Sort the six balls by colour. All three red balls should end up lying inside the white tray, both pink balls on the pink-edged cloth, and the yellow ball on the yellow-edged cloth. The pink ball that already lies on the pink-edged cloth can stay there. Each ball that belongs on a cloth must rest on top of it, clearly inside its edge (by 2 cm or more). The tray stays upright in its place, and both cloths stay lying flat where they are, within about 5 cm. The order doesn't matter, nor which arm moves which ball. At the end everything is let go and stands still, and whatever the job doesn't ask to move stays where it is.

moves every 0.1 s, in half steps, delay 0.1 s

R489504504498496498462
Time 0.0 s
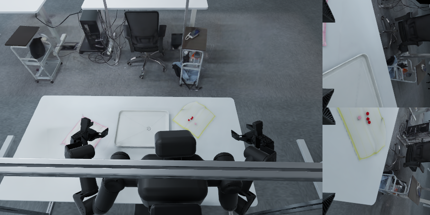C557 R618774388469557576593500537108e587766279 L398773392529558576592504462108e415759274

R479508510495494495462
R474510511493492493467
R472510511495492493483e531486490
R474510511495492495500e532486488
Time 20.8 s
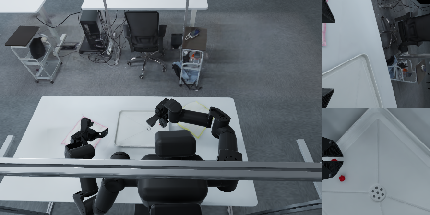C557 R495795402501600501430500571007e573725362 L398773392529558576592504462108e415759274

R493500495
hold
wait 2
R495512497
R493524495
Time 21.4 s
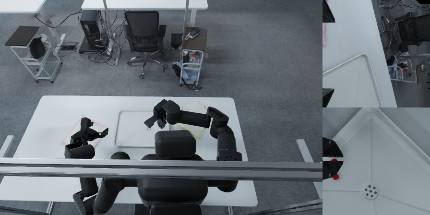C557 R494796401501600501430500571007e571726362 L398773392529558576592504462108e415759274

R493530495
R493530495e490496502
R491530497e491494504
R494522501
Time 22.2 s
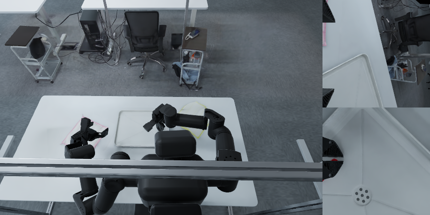C557 R491806400501600500430501571007e568728362 L398773392529558576592504462108e415759274

R498512500
R500510500500500500518
R498504500500500500518
R498502502500500500514
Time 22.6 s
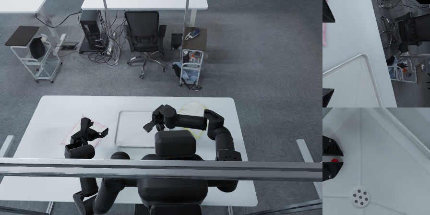C557 R491808400501600500430501571020e568728361 L398773392529558576592504462108e415759274

R498502502500500500505
R500500500
hold
hold
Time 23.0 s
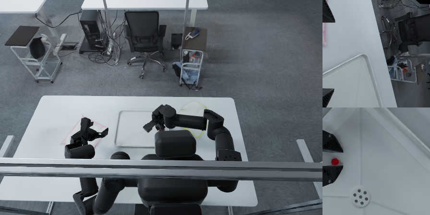C557 R491808400501600500430501571025e568728361 L398773392529558576592504462108e415759274

hold
R500488502
R500476502
R500468502
R503468504500500502517
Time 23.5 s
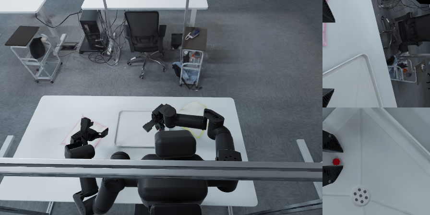C557 R491804400501600500430501571025e568727362 L398773392529558576592504462108e415759274

R505468503500500500517e510472512
R507468505500500500513e510468512
R506466509
R509468506
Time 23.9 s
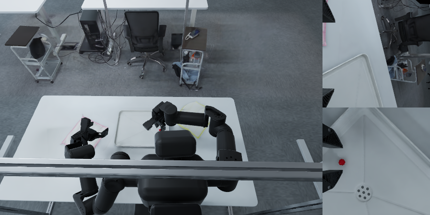C557 R492799400501600500429500571041e570723364 L398773392529558576592504462108e415759274

R507476503
R503486504
R502496500
hold
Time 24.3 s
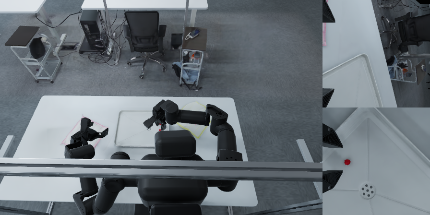C557 R492796400501600500429500571041e571721364 L398773392529558576592504462108e415759274

hold
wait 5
R518502521500514502500e508502499
R572510570499548504500e531510492
R648526622499588504500e556518482
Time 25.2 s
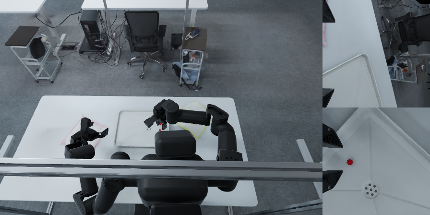C557 R498796406499600500440500580041e575722363 L398773392529558576592504462108e415759274

R721540635498614502500e575524474
R759546608498616498500e579522467
R747542565497600494500e568518469
R667528527497566494500e543512478
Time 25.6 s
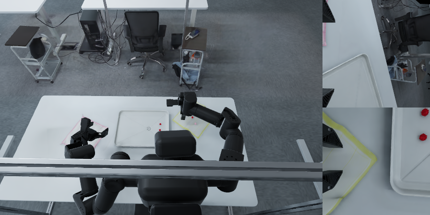C557 R547803428500600500515500599041e586725359 L398773392529558576592504462108e415759274

R568514504500526498500e519506491
R510506500
hold
hold
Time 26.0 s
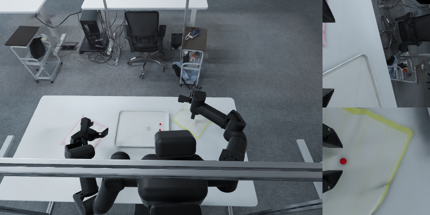C557 R555805429501600500526500596041e591726357 L398773392529558576592504462108e415759274

hold
R500514498500500500484
R502526498498500500484
R499532496498500500488
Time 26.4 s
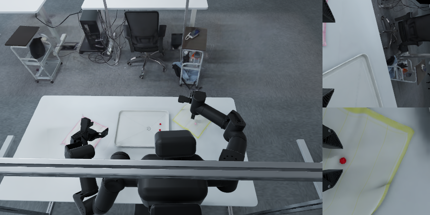C557 R555807428501600499526500596030e590727356 L398773392529558576592504462108e415759274

R498524498
R497520496
R498518498
R498512498500500500482
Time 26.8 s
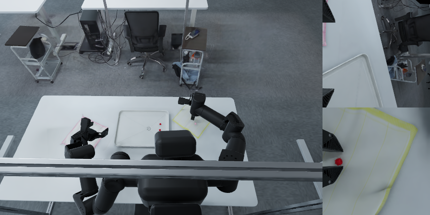C557 R556811428501600499527500596026e589729356 L398773392529558576592504462108e415759274

R498504498500500500482
R498500500500500500487
hold
hold
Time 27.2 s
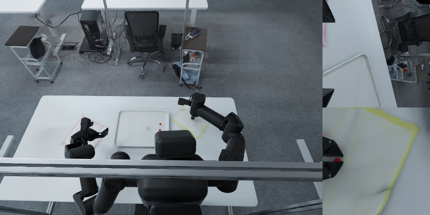C557 R555812428501600499527500596008e589729356 L398773392529558576592504462108e415759274

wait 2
R500492500
R500484500
R498474502
R500470502
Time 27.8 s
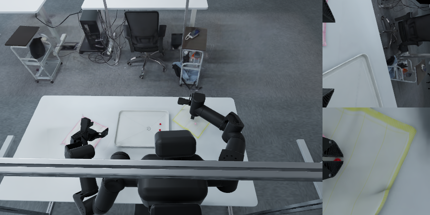C557 R555810428501600499527501596008e589728356 L398773392529558576592504462108e415759274

R500468502
R500468502
R500468502
R500468500
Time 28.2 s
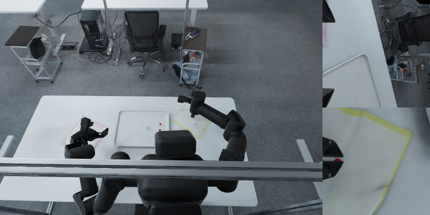C557 R554803428501600499527501596008e591726357 L398773392529558576592504462108e415759274

R500476500
R500488502
hold
hold
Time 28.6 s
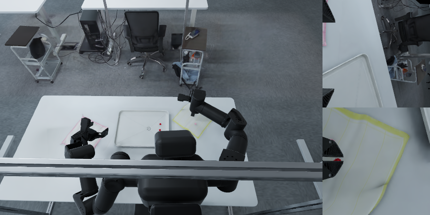C557 R554801428501600499527500596008e591724357 L398773392529558576592504462108e415759274

hold
R474502489500492502500e496504501
R397506458499474506500e480514502
R311508410498450513500e456528504
R256502363499434518500e442536502
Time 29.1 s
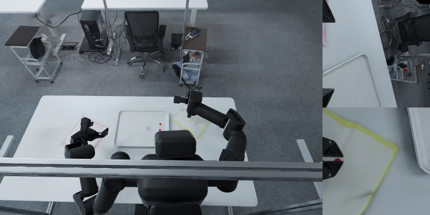C557 R535801420497600499509501600008e587727358 L398773392529558576592504462108e415759274

R261490334498434521500e439536501
R306482340498442521500e447530497
R380484386499462514500e465520496
R453492452499484506500e486510499
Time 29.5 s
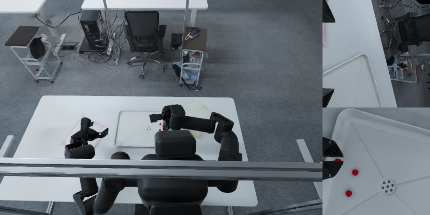C557 R496798392485599495471500596008e578732358 L398773392529558576592504462108e415759274

R488498490
hold
hold
hold
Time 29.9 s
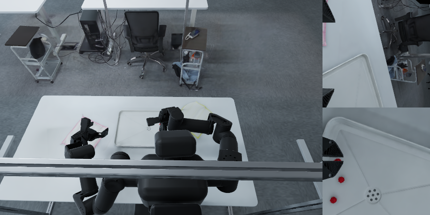C557 R495798390484599494469501595008e577733357 L398773392529558576592504462108e415759274

R495512497
R491524494
R490530492
R490530492
R495518495
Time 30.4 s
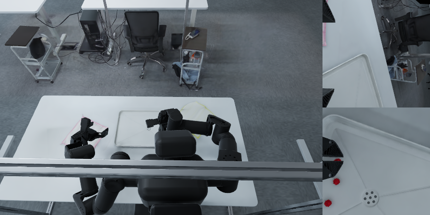C557 R493803389484599494469500595008e575735357 L398773392529558576592504462108e415759274

R495518495
R495524497
R497520496
R500514498
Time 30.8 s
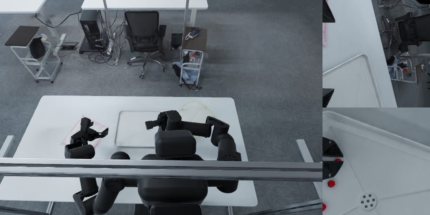C557 R492806389484599494469501595008e574737355 L398773392529558576592504462108e415759274

R498512500
R498510498502500500518
R500504498502500500518
R500502498500500500514
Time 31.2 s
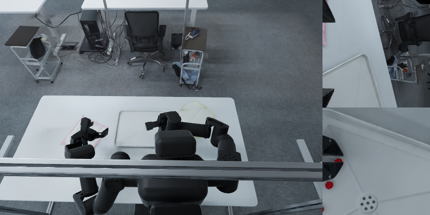C557 R492808389485599495469500595021e574738355 L398773392529558576592504462108e415759274

R500500500500500500505
hold
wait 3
R500488500
R500476500
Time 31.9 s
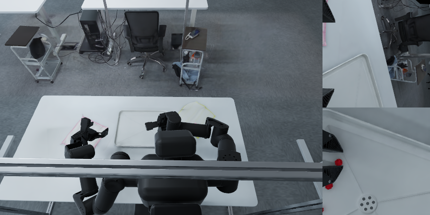C557 R492807389485599495469500595025e574737355 L398773392529558576592504462108e415759274

R498468500
R502470502500500500516
R505468505500500500516
R507468505500500500512
